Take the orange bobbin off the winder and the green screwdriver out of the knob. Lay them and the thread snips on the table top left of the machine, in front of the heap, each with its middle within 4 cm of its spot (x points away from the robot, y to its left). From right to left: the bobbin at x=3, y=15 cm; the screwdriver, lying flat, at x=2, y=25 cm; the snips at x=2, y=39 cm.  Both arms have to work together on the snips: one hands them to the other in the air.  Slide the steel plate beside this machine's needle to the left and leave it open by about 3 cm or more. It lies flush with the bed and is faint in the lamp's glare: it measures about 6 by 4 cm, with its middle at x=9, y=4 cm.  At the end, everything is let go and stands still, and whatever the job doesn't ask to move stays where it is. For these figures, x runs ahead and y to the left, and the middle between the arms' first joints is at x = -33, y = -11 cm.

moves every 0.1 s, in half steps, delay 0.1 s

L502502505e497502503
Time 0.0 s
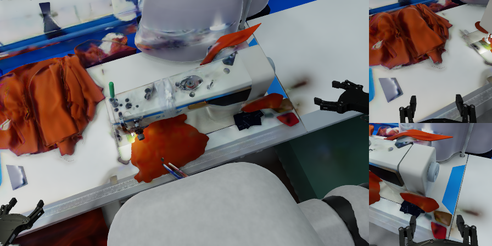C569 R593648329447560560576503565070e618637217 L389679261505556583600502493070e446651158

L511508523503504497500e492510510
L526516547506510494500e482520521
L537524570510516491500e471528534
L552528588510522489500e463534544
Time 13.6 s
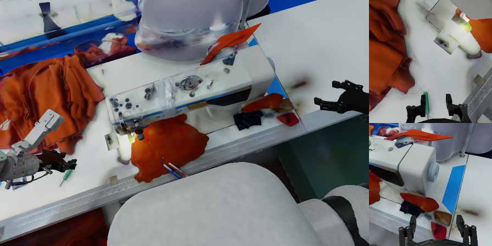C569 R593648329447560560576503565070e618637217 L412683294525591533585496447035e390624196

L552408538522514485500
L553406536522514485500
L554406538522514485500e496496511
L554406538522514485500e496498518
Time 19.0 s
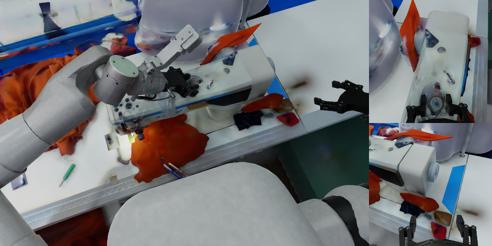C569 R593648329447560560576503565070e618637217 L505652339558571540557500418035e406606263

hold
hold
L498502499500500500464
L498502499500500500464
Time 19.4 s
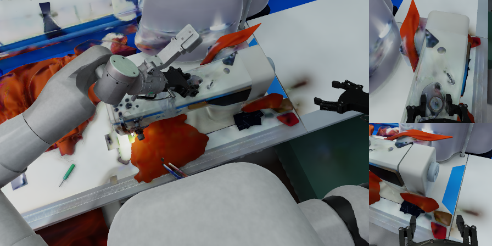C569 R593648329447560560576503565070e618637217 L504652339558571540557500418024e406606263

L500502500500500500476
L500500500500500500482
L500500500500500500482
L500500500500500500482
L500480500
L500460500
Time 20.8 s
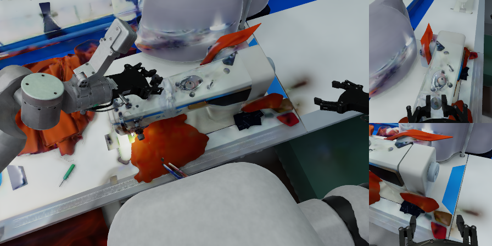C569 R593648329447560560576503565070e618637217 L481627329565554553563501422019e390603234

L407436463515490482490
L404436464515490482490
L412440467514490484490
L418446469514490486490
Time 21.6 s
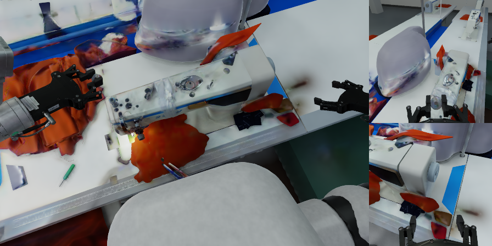C569 R593648329447560560576503565070e618637217 L455609319568533566570499428019e386604202

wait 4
L494510504500498500490e501502498
L476542515497494503490e501506498
L450590527492488506490e501510496
L429636528487484506490e500516494
L417680518483484511490e501520490
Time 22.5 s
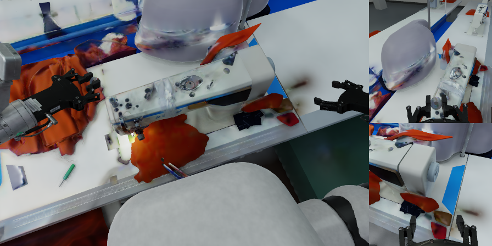C569 R593648329447560560576503565070e618637217 L447624323562538569574500433019e387606201

L413714495478484515490e502520488
L417736464475488517490e503518486
L427742432472494518490e503518484
L440732405470498519490e503516484
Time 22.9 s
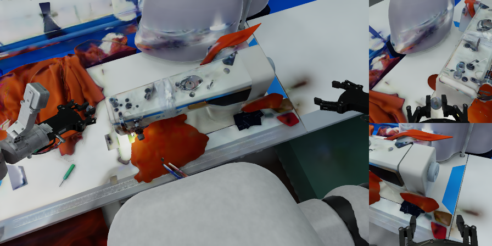C569 R593648329447560560576503565070e618637217 L432662320552552568579502438019e387609199

L454708389472502518490e503512484
L468672387476506515490e503508486
L480630400480506510490e503506491
L489576435487504506490e502502494
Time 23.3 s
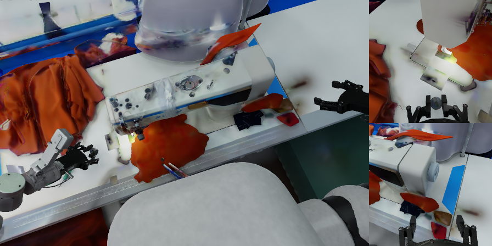C569 R593648329447560560576503565070e618637217 L424700300546569556576501435019e388612197

L494532470493500502490e501500496
L496508494
hold
hold
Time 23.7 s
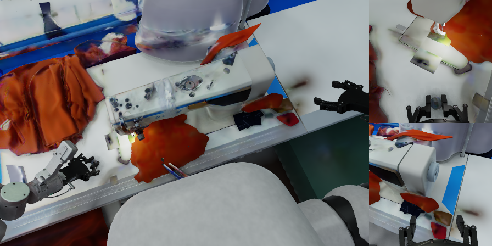C569 R593648329447560560576503565070e618637217 L423706295545572553576500435019e388612196

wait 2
L500510500
L500518500
L501520498
L501510498500500500525
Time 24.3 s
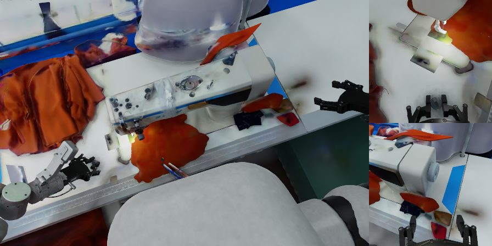C569 R593648329447560560576503565070e618637217 L422708295545572553576499435019e388613197

L501500498500500500525
L500494500502502501521
L500490500502502501505
L498478499
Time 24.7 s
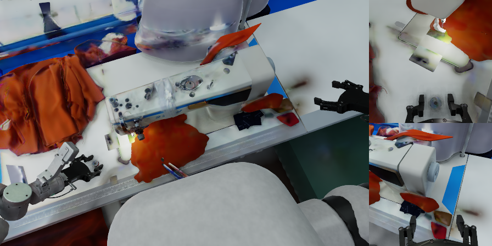C569 R593648329447560560576503565070e618637217 L423709294546572553576499435042e388613197

L498468499
L499462502
L499462502
L499476502
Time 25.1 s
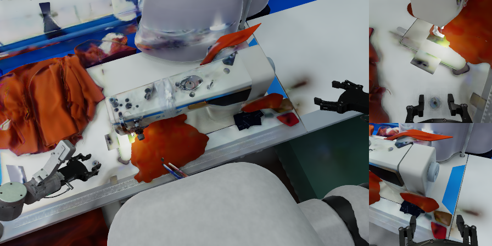C569 R593648329447560560576503565070e618637217 L423702294546572552575500434042e388610195

L499490502
hold
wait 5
R500506500e498500499
R497520501498500499500e496504499
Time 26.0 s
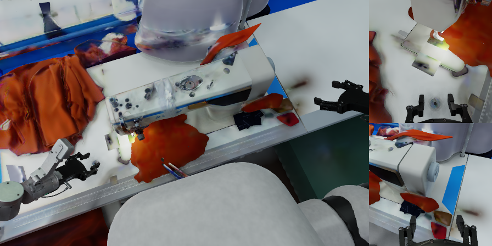C569 R593648329447560560576503565070e618637216 L423701294546572553575500434042e388609194

R494540500494502498500e491508495
R485558499494502500500e486512493
R475574498492502499500e480516491
R466588494490502499500e476520489
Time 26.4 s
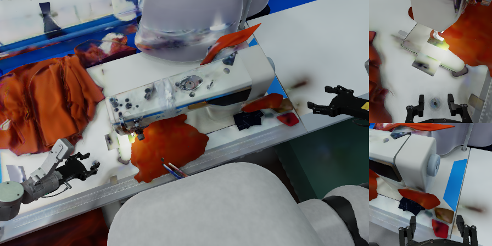C569 R592658329449563558577504564070e616639216 L423701294546572553575500434042e388609194

R453596490490500499500e472522488
R440602485491498501500e469524487
R424602482493496502500e467526486
R410598479493494502500e464526487
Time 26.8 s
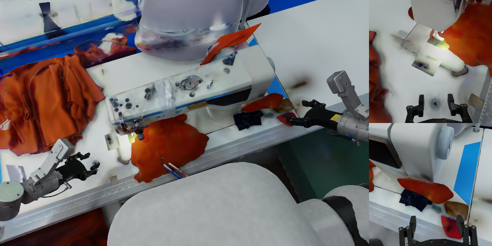C569 R581681326450568553577507563070e610644213 L423701294546572553575500434042e388609194

R394588475495492502500e462528489
R380578473499490504500e459528490
R368564471500488506500e457526489
R360546470502488507500e457524491
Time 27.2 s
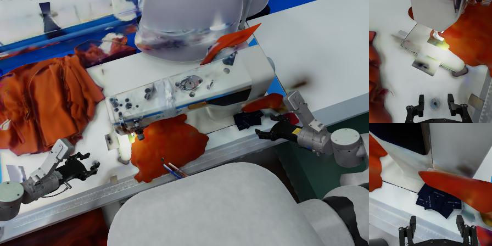C569 R559698321447569548573509568070e602649211 L423701294546572553575500434042e388609194

R353528472506488508500e455524490
R351510471509488512500e455520490
R355494472511488512500e458518492
R363480473512488513500e460516494
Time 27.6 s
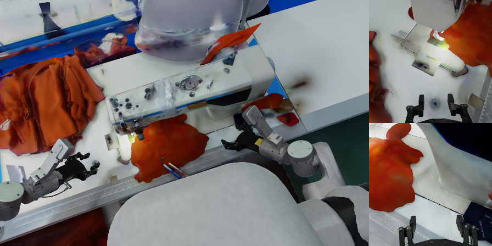C569 R534702316441565547567508573070e595652209 L423701294546572553575500434042e388609194

R375470477512490513500e463514496
R388464480511492512500e467512497
R404460483511494512500e471510498
R422462487511496510500e475508498
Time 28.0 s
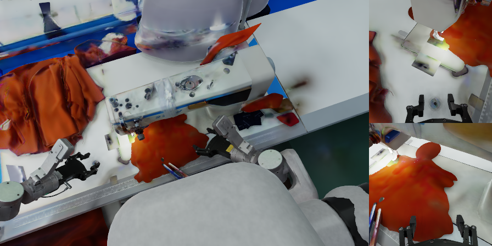C569 R508696311432555549562506579070e588655208 L423701294546572553575500434042e388609194

R444470491508496507500e482506498
R466480494504498506500e489504500
R487488500e496502501
R496496501
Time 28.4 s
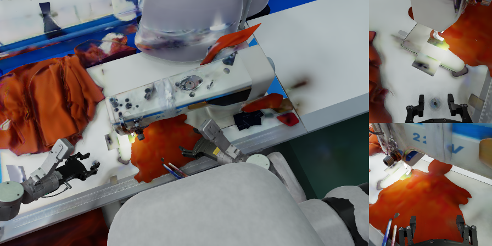C569 R501693310430551549560506580070e586656208 L423701294546572553575500434042e388609194

hold
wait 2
R487504489499496497500e501502504
R461520461495488490500e501506509
R439536427493478483500e504510514
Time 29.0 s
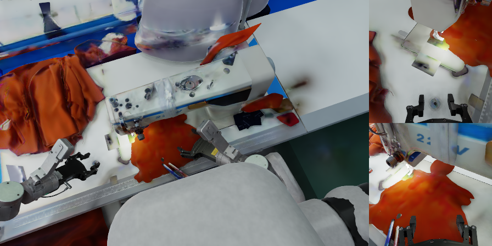C569 R499694308430553548559505581070e585656208 L423701294546572553575500434042e388609194

R428540409495472479500e506510519
R438534412497474480500e506510519
R458520439500482487500e504508512
R483508475499492496500e504502506
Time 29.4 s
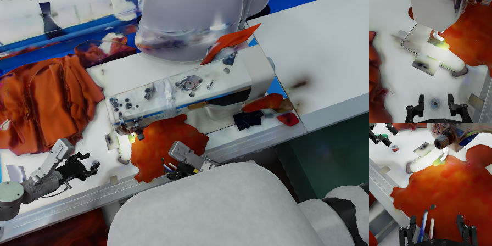C569 R487700292431563534545501589070e586658211 L423701294546572553575500434042e388609194

R498504495
hold
hold
hold
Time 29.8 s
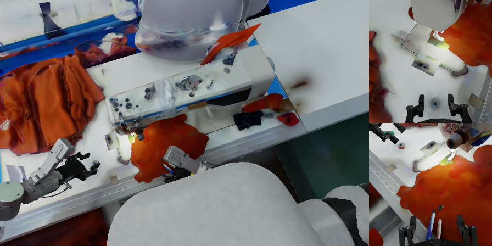C569 R485701290431564533543501590070e586659212 L423701294546572553575500434042e388609194

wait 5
R500504500500500500470
R500506500500500500470
R500506500502500501480
R497504501
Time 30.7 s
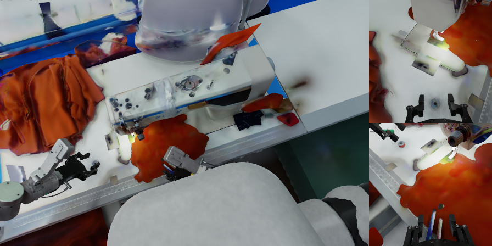C569 R485702290431564533543500590041e587659212 L423701294546572553575500434042e388609194

R498506499e514506515
R497506501e515506518
R499508502
R498504499
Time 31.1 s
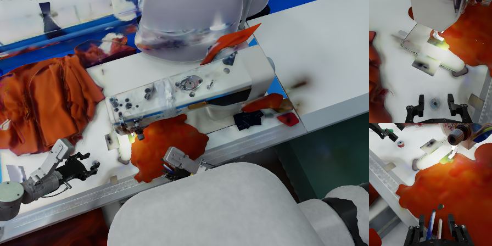C569 R485703290431564533543500590041e588659214 L423701294546572553575500434042e388609194

R498504499
R498504499
R500506500e509504512
R499504502e510504514
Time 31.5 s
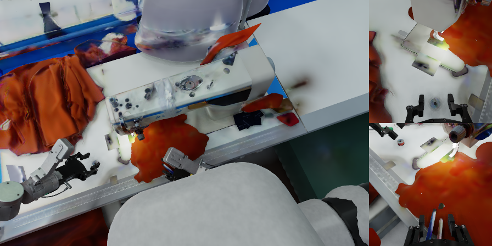C569 R485704290431564533543500590041e588659214 L423701294546572553575500434042e388609194

R500506500
R500506500
R498506499
R500506500
